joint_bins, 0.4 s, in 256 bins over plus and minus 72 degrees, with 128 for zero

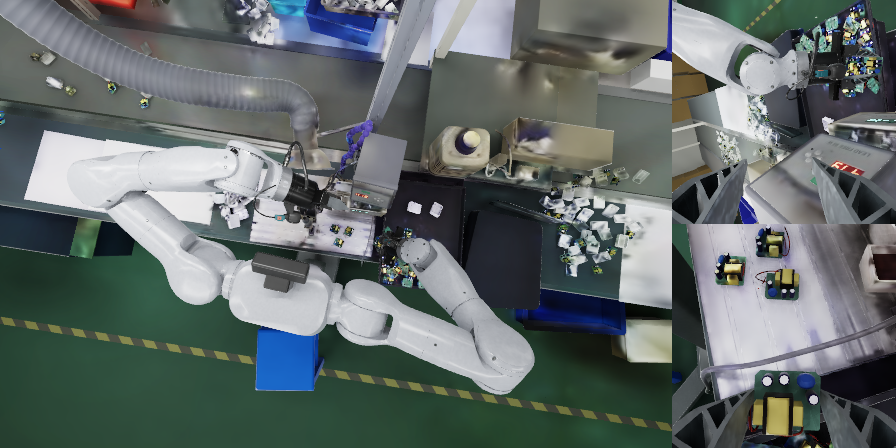R joints 106 -20 -152 -131 34 6 29, 193 -250 124, 10 45 -89, 98 -20 2, 37. L joints -25 -35 -5 -130 -24 -17 -41, 238 -84 485, -1 -84 -55, 13 54 -83, 39. Camera 124 -97 1142, 10 2 -100, 23 -97 0

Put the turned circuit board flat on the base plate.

117 159 132 114 118 183 108 55 128 128 128 128 128 128 128 122
